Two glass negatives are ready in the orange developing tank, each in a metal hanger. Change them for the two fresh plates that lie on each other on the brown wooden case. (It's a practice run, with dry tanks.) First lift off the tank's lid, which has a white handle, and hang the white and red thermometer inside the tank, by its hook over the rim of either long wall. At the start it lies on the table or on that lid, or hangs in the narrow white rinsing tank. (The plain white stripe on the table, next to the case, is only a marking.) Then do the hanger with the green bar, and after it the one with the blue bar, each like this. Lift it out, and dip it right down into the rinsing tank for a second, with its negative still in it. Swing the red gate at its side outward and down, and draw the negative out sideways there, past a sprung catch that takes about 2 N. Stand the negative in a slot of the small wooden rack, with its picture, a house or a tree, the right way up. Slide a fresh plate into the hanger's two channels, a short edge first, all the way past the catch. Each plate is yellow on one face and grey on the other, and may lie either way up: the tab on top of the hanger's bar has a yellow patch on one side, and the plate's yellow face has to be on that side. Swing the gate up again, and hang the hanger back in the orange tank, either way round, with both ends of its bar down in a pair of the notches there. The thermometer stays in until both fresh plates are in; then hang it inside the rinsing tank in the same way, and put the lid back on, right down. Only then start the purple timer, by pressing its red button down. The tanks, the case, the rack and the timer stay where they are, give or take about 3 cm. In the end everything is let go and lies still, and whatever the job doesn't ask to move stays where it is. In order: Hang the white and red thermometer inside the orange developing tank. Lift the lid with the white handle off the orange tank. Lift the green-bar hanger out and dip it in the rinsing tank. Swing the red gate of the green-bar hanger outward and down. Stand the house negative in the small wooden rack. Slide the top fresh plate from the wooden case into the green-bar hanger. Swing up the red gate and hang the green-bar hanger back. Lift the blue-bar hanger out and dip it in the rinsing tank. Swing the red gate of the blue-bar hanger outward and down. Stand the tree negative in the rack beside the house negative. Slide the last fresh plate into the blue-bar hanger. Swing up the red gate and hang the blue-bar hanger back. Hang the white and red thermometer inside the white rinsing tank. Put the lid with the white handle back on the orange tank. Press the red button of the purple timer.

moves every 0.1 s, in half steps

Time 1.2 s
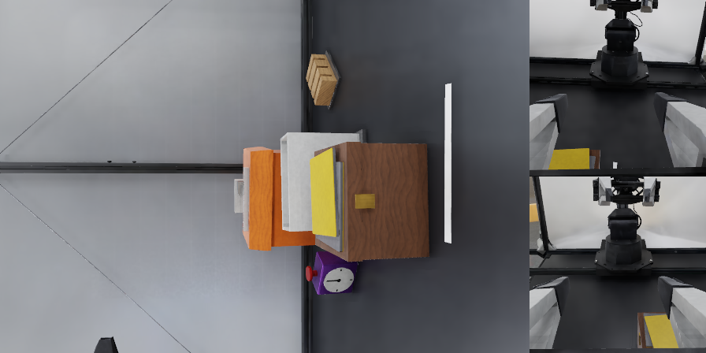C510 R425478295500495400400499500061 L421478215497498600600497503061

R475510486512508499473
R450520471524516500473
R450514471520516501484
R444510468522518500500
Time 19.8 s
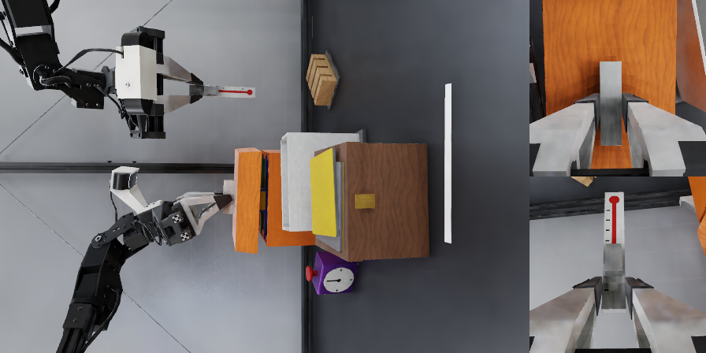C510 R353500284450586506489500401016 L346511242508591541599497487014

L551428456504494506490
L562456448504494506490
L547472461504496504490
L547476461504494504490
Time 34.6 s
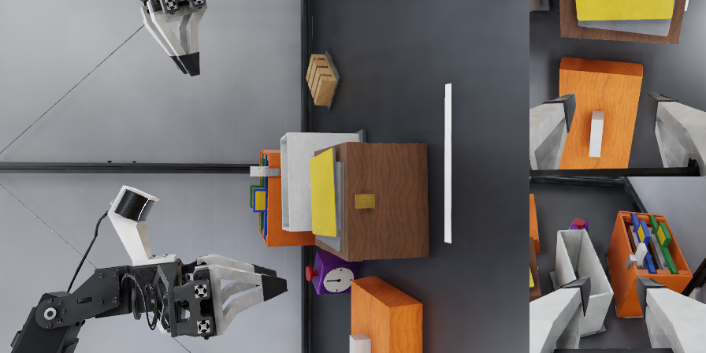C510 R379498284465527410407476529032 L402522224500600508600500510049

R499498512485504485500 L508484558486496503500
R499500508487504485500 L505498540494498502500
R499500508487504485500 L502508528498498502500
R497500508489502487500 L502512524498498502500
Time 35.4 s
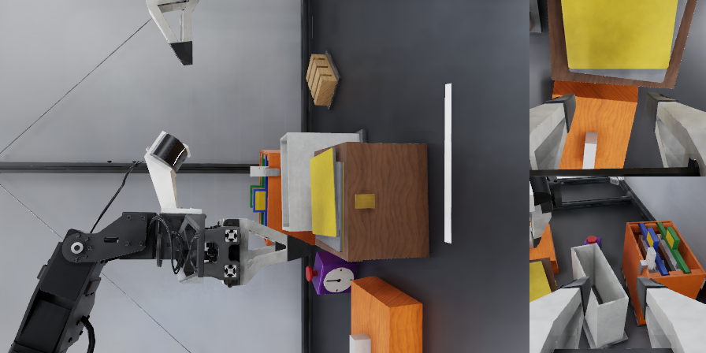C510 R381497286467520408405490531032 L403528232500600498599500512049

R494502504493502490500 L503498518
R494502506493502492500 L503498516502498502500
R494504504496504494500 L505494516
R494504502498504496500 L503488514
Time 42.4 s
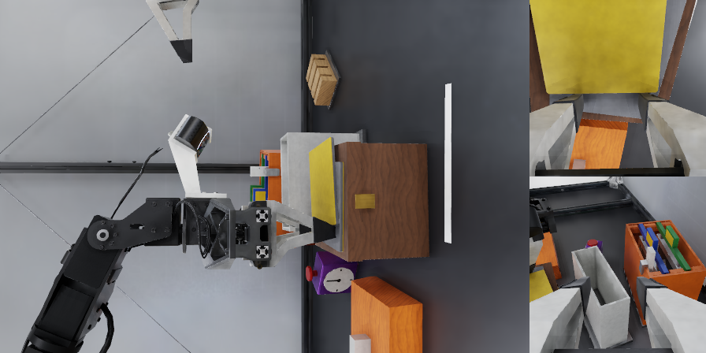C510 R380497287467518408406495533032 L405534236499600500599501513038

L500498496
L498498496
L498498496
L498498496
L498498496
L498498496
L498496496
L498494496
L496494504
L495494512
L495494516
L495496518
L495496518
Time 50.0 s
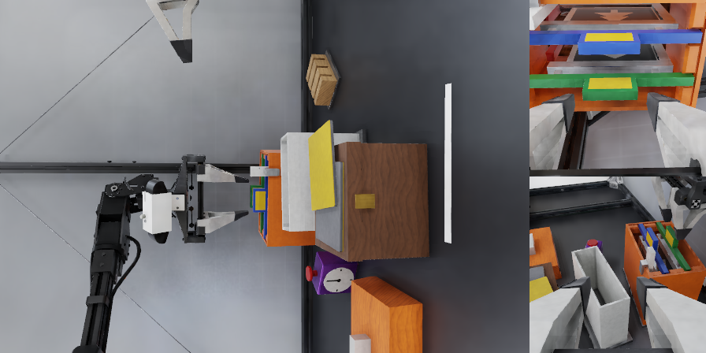C510 R380497287467518408406495533032 L340521242502600501486501401051

L502518500
L504518500
L504522498500500500500
L504526500
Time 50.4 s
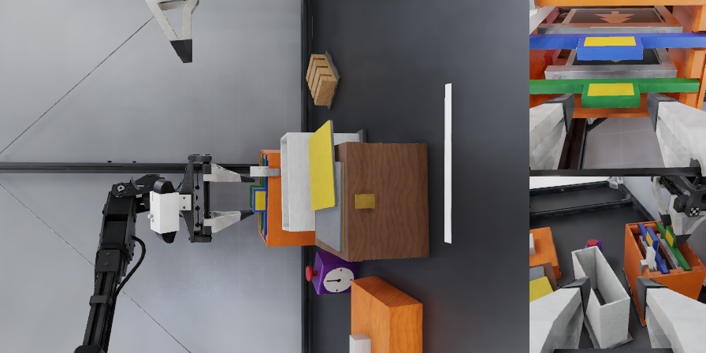C510 R380497287467518408406495533032 L340525242502600501486502401051

L504522500
L504510500
L504504500
L504502498
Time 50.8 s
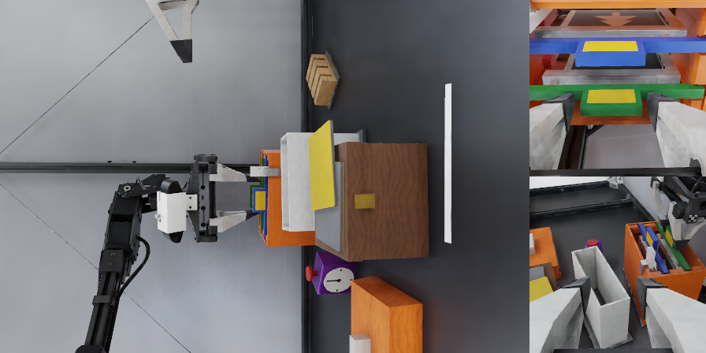C510 R380497287467518408406495533032 L340526242501600502486502401051

L504502500
L504502498
L504500498
L504498500
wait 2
L502498500500500500460
L502500500498500500460
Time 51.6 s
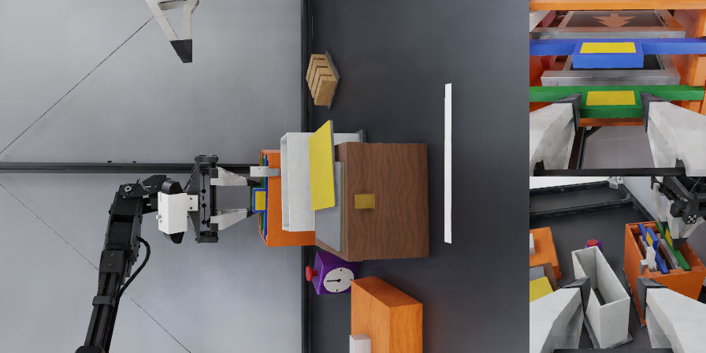C510 R380497287467518408406495533032 L340527242501600501486502401039

L502498500500500500461
L502500502500500500461
L502500502500500500461
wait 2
L500486502
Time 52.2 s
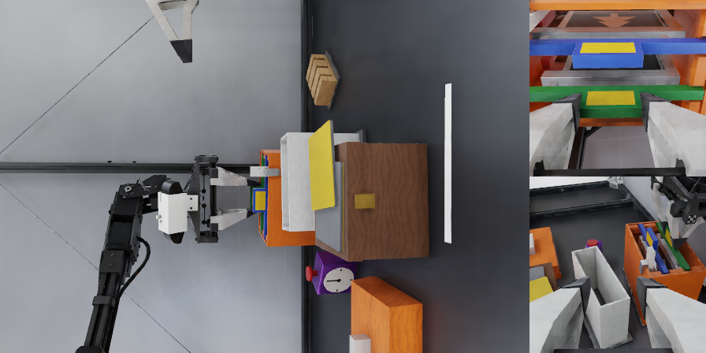C510 R380497287467518408406495533032 L340527241502600501486501401039

L500470504
L500440504
L498416506
L504404504503500508490
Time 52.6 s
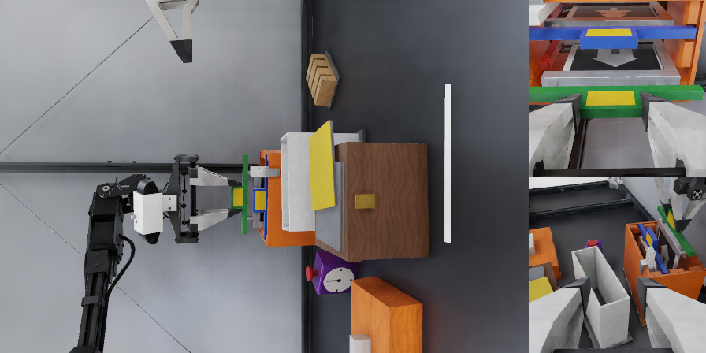C510 R380497287467518408406495533032 L340517241502600501486501401039

L512404501503500516490
L520398503506500524490
L524376502508500530490
L530364500510500533490
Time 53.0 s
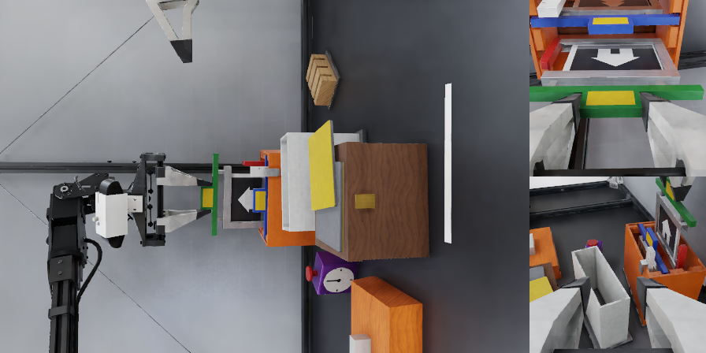C510 R380497287467518408406495533032 L344503242490600501486499401039

L534364498509500537490
L550394503508494526490
L569434507505488512490
L573464511504486502490
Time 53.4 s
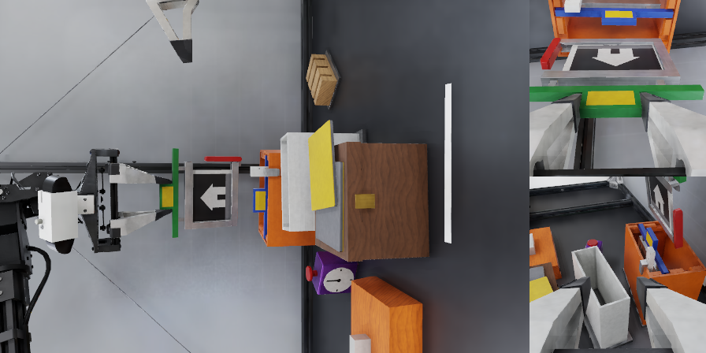C510 R380497287467518408406495533032 L352489243479598503489500401039

L575476515504484498490
L577482515502484496490
L579486513502484494490
L579496515501484492490
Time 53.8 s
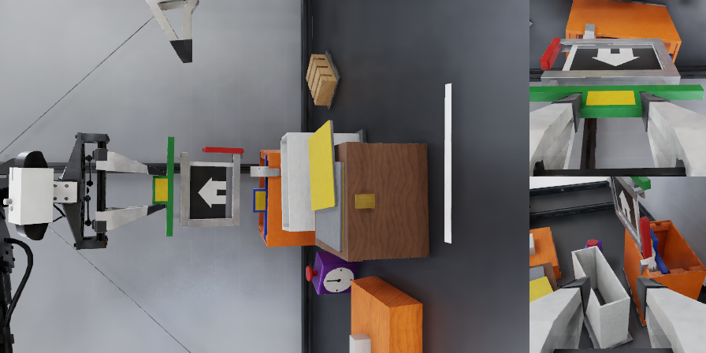C510 R380497287467518408406495533032 L367488246482598500500500400039

L575504515503484488490
L567508513503486488490
L532516506503492486490
L508520499503496488490
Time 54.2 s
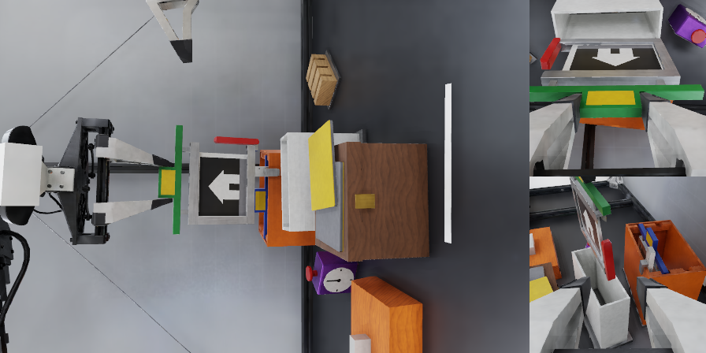C510 R380497287467518408406495533032 L378492249491600498506499400039

L490522495505498488490
L482518495505496492490
L479512493506496494490
L486506495504498496490
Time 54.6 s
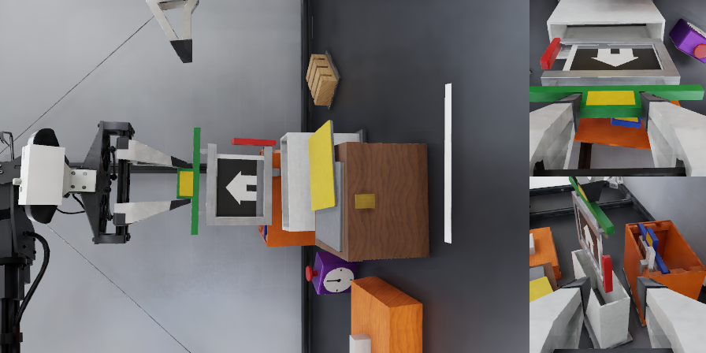C510 R380497287467518408406495533032 L377498248497600498508499400039

L488502497504500496490
L490502499504500496490
L488506497504500496490
L486506497504500496490
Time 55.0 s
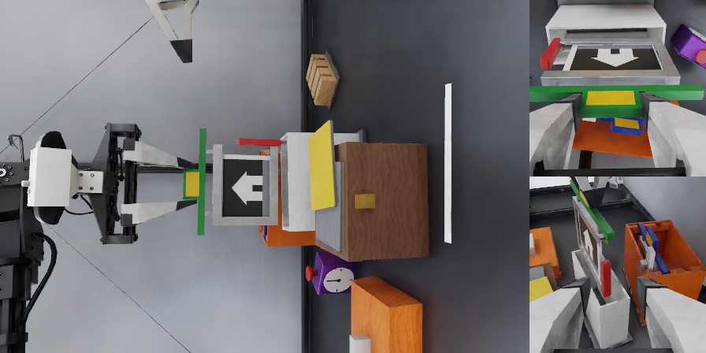C510 R380497287467518408406495533032 L377500248500600499507499400039

L486502497
L488496499
L492494499
L492494499
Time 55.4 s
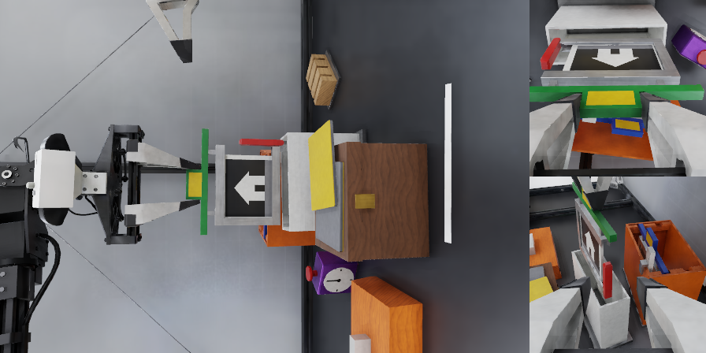C510 R380497287467518408406495533032 L376500248501600500507500400039

L492494499
L494496498
L496494500
L500496500
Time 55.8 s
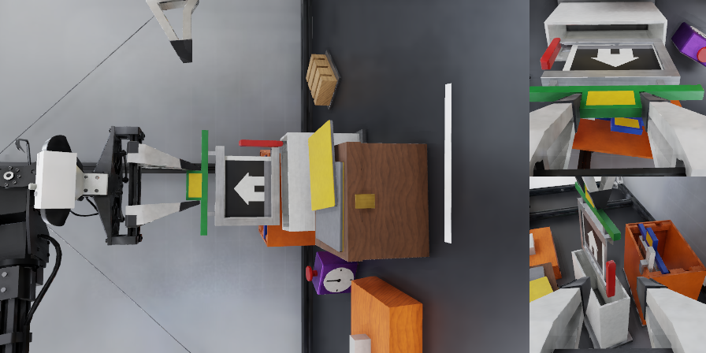C510 R380497287467518408406495533032 L375500247501600500508500400039

hold
hold
hold
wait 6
L500508500
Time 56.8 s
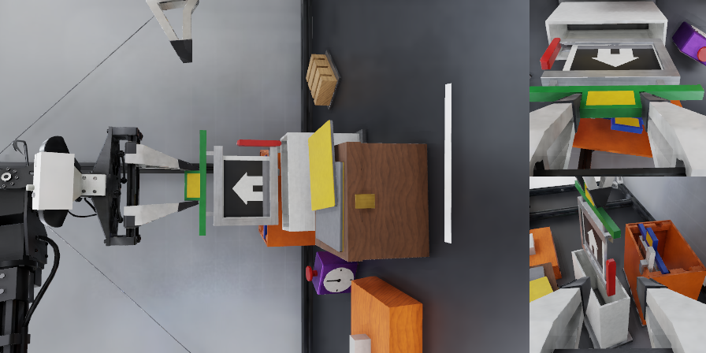C510 R380497287467518408406495533032 L375500247501600501508500400039

L500516500
L500522498
L500522498502498500490
L500522498
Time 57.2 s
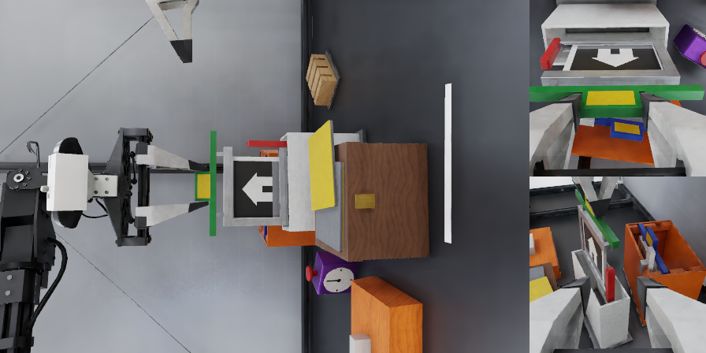C510 R380497287467518408406495533032 L375504247501600501508501400039

L500522498
L498544498
L498564498
L498572498
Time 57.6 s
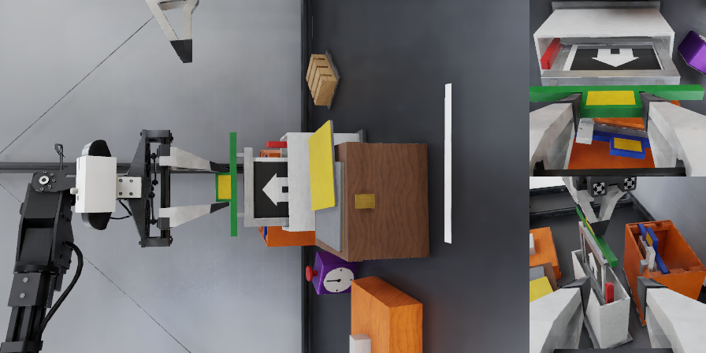C510 R380497287467518408406495533032 L375512247501600501507501400039

L498564500
L496554500
L498536500
L498534500
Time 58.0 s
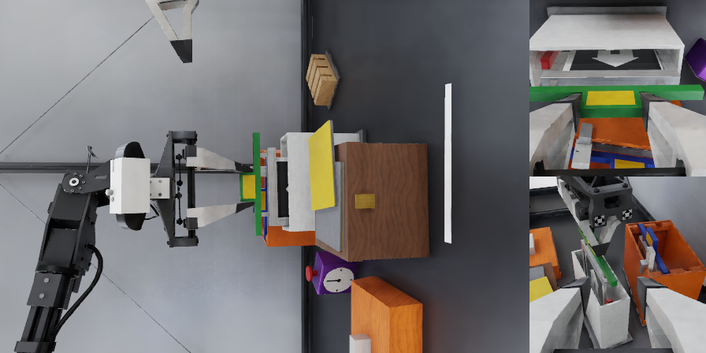C510 R380497287467518408406495533032 L375519247500600502507502400039

L498534500
L498534500
L498534498
L498536498
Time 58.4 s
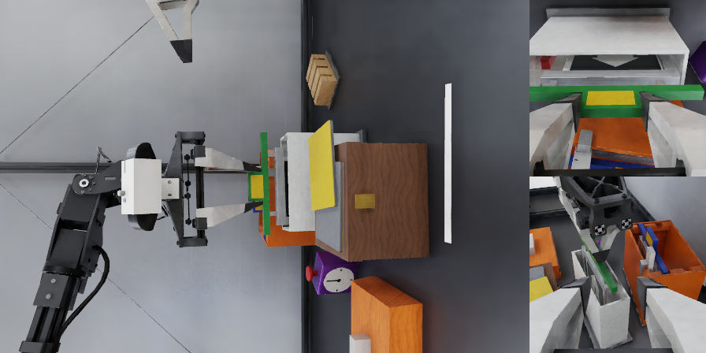C510 R380497287467518408406495533032 L375521247500600503507503400039

L498536500
L498538500
L498538500
L500534498
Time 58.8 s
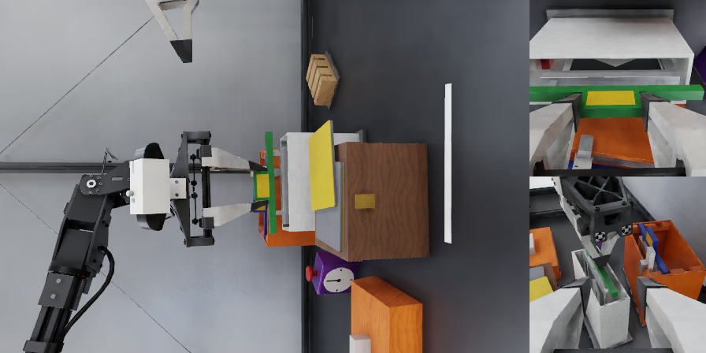C510 R380497287467518408406495533032 L375523247499600504507504400039

L498528498
L500526498
L498526498
L498526498
L500526498
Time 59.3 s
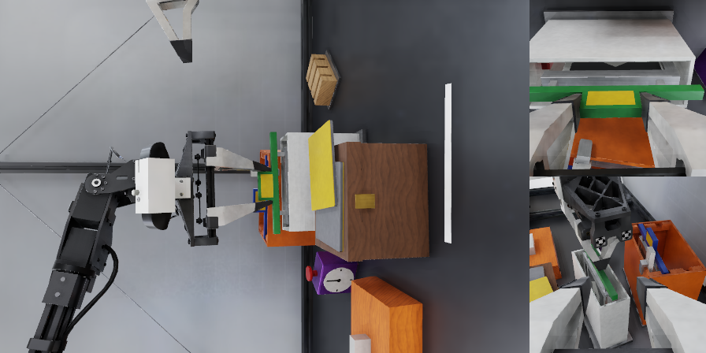C510 R380497287467518408406495533032 L375525247500600503507503400039

L498518498
L498510498
L500504500
L500500500
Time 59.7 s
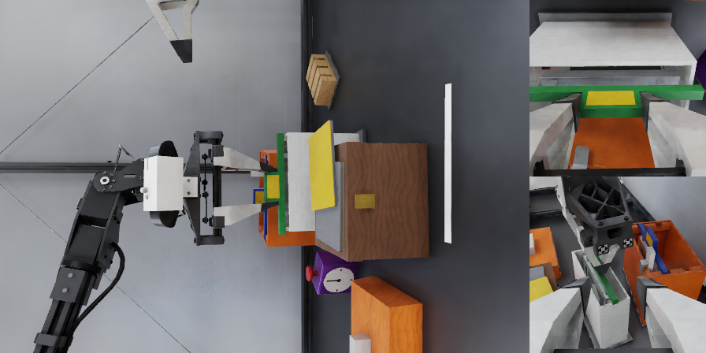C510 R380497287467518408406495533032 L375527247501600502508501400039

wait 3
R502498500500498500493
R500500500500500500493
R500500500500500500495
hold
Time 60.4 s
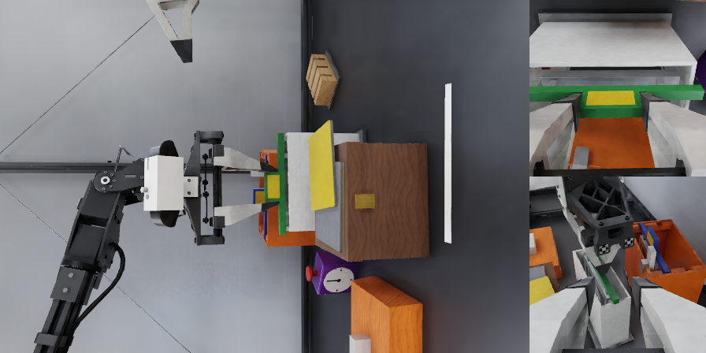C510 R380497287467519407406496533025 L375527247501600501508501400039

hold
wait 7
L498472502
L498442506500500502490
L498422504
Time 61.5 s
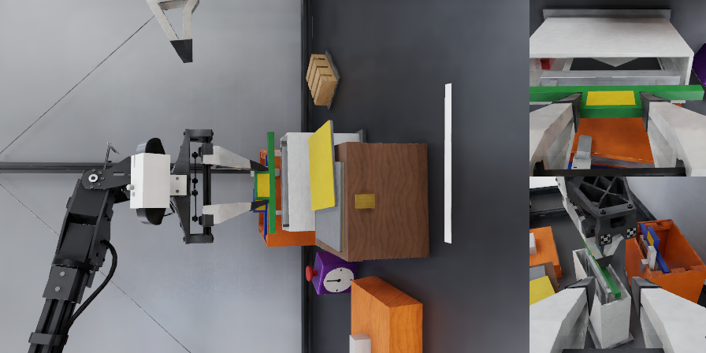C510 R380497287467519407406495533025 L375522248501600501509501400039

L500414502
L502410500
L502408500
R498496470500490500500 L504406500502500504490
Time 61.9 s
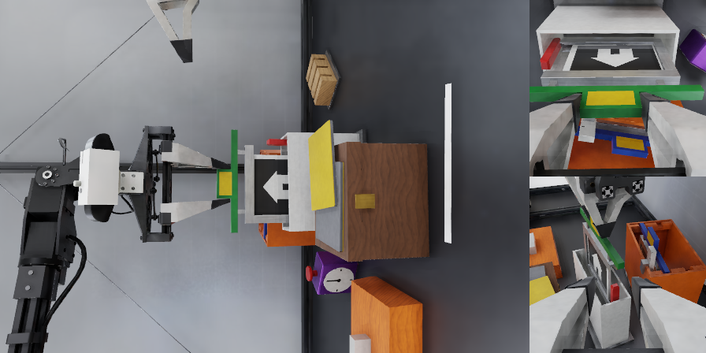C510 R380497287468519407405495532025 L374509248500600500509500400039

R498492440500482500500 L506408500502500506490
R496490436498482500500 L510426501502502506490
R500494436500480500500 L518428497501504510490
R506500437500478498500 L526428496499504514490
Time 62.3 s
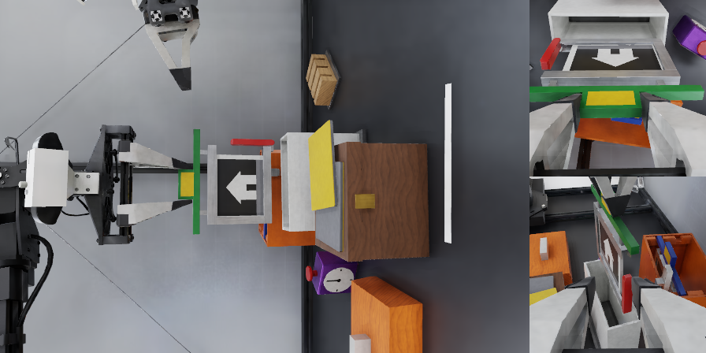C510 R379497277477519405403495522025 L375496248496600500509500400039

R508502439500480498500 L528428494499504516490
R506498447500482500500 L526434494501504514490
R509502453500484498500 L521452485502506504490
R507500459500486498500 L516462477504508496490
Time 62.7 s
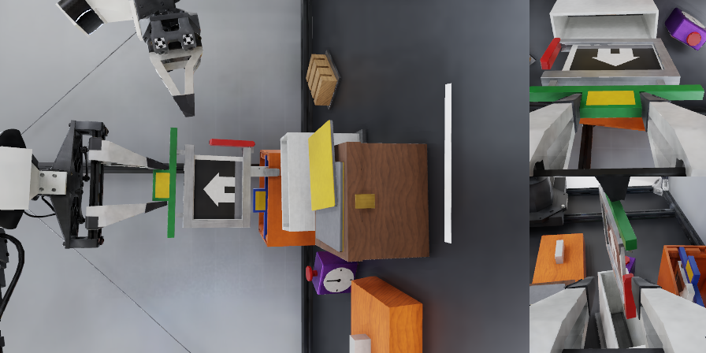C510 R379498269487520403401495513025 L379489247492600499506499400039

R510504465500486498500 L512468473504508494490
R508500469500488498500 L510474473504508494490
R508500473500490498500 L506478474504506494490
R506498477500492498500 L506480476504506494490
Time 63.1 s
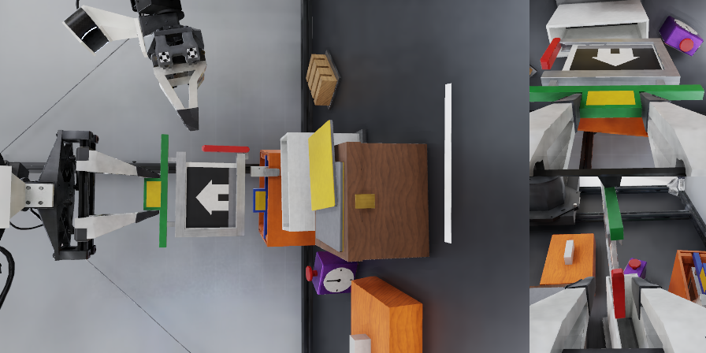C510 R380499265492521403400496507025 L381487245496600500502500400039

R508498477500492498500 L504480476502506494490
R508498477500492498500 L506480477502506494490
R509498479500492500500 L507482479502506496490
R509496485 L505484484
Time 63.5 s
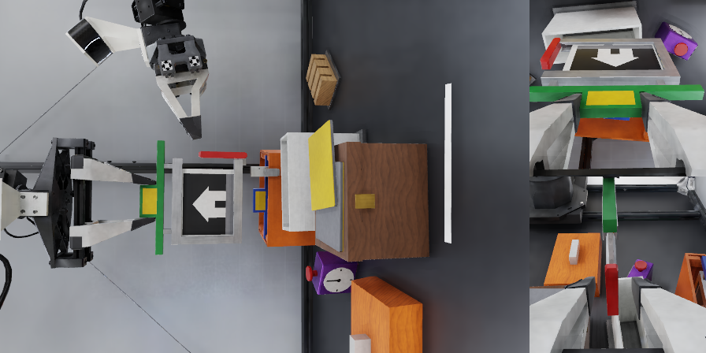C510 R380500262496522403400496503025 L382486243499600500500500400039

R507494489 L501484486
R508494493 L501486488
R508494493 L501486490
R508494493 L499486492
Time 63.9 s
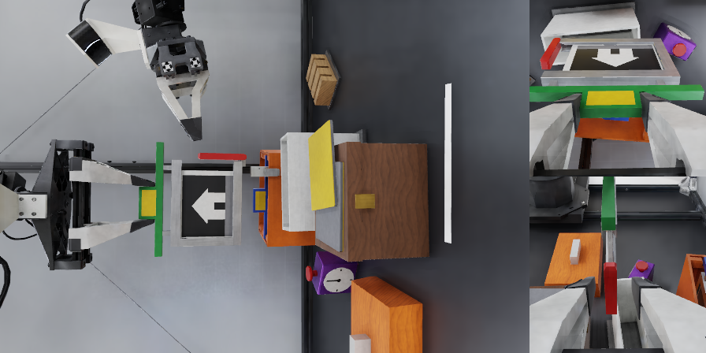C510 R380500262497522403400496503025 L382486242500600500499500400039

R506494494 L501486492
R504494496 L499490492
R502496498 L500494494
L500500498
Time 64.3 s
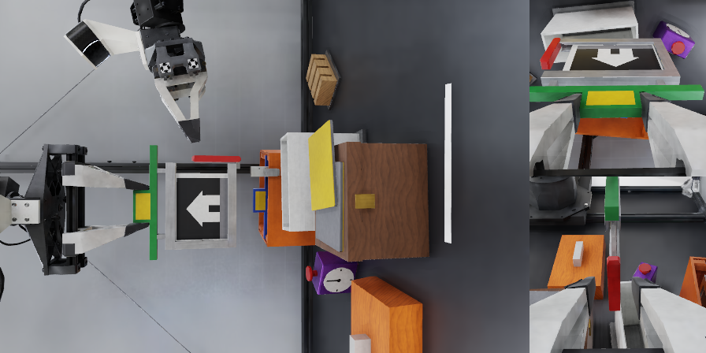C510 R381500261497522402400497502025 L382485241499600501499501400039

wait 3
R500496498
R499502488
R500504478
R500510476498500500500
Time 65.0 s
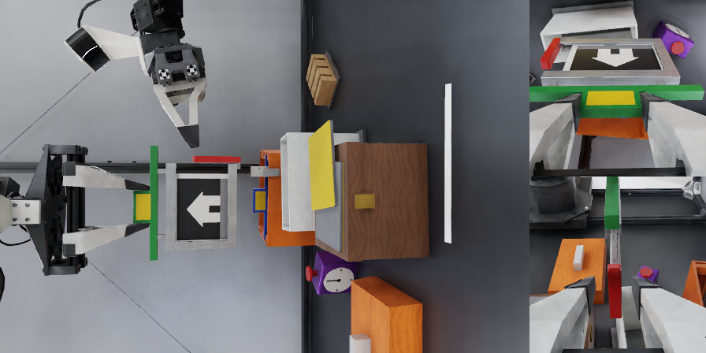C510 R381500259497521402400497502025 L382485241499600501499501400039

R499508484
R499504488
R499504488
R497506484
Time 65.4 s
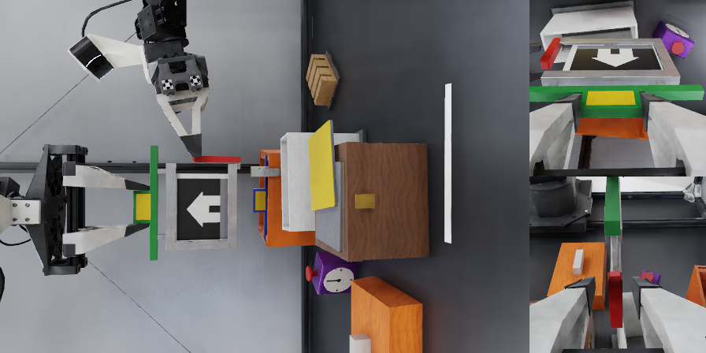C510 R381500256497520402400498502025 L382485241499600501499501400039

R499508484
R499506484
R499506490
R498504496
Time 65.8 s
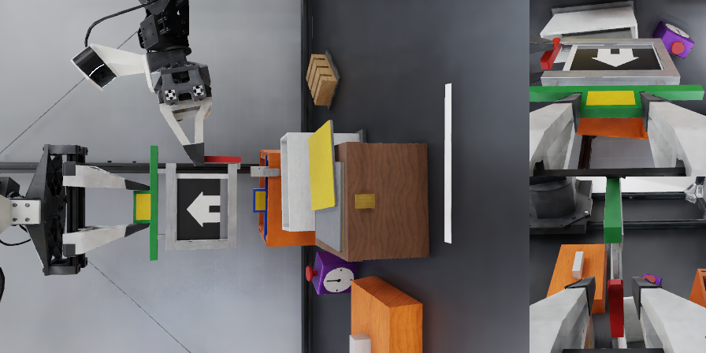C510 R381501254497520402400498502025 L382485241499600501499501400039

hold
hold
hold
R498502500500500504484
R498502500500500502484
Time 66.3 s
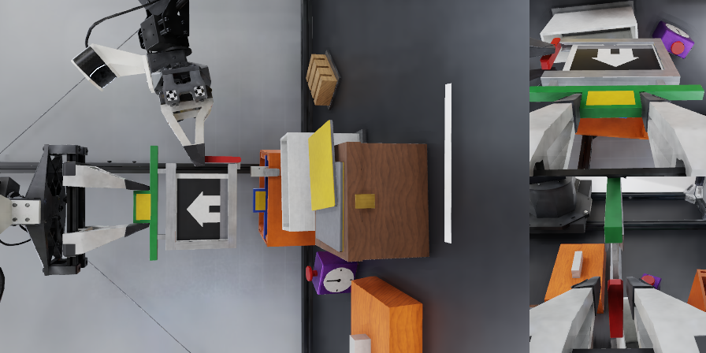C510 R381501254497520402400497502014 L382485241499600501499501400039

R498502500500500502491
hold
hold
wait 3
R499506520
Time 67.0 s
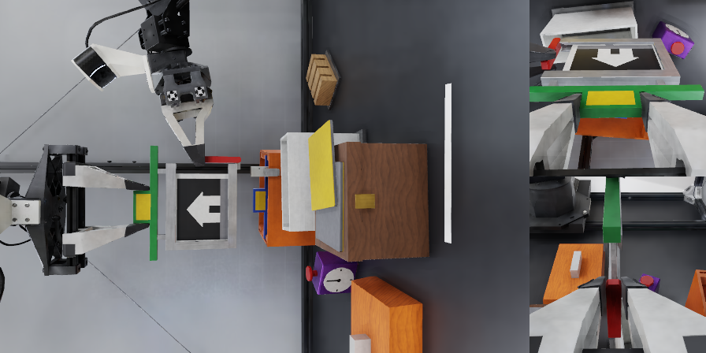C510 R381501254497520402400496502010 L382485241499600501499501400039

R501510540
R502518554
R498528560
R498538554
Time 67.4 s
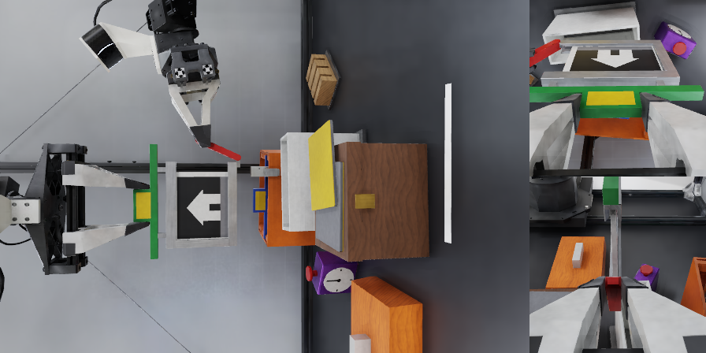C510 R381504261498519402400496501010 L382485242499600501498501400040

R499544548
R501546536
R500548524
R499548520
